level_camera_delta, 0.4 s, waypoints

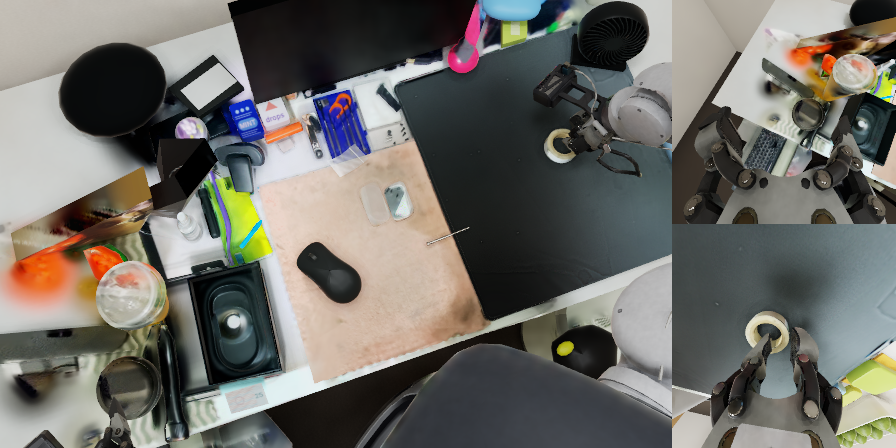R 409 1134 442, -18 97 18, 70 0 72, 26. L -335 931 -43, -57 57 59, 73 2 68, 121. Camera 1162, 0 97 25, 100 0 0

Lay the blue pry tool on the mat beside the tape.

R486453489501492501501
